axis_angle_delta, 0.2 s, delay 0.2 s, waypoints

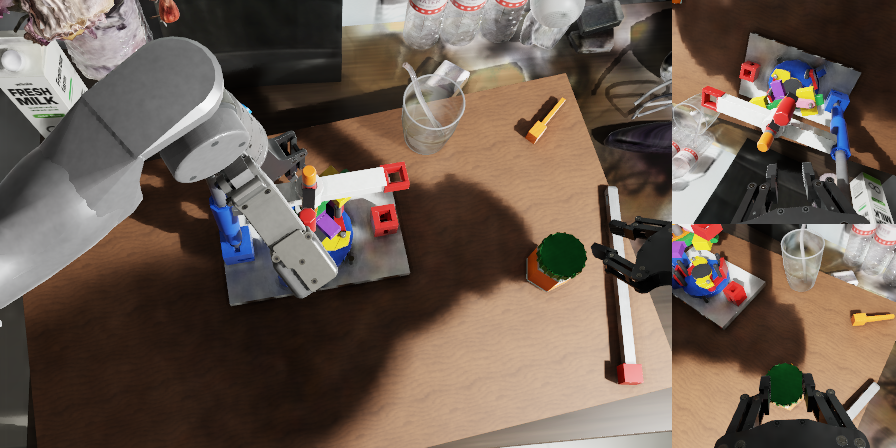R 339 -346 243, 63 50 -59, 59 -81 -5, 30. L 452 16 356, 14 -20 -97, -29 93 -23, 24. Camera 169 19 1042, 31 -7 -95, -23 -97 0

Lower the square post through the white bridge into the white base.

right position: -9.2 -5.3 -6.1; rotation: -0.09 0.20 -0.98 28.0; gripper: 3.0
left position: 0.7 -3.3 -1.8; rotation: 0.61 -0.42 -0.67 19.0; gripper: 2.5
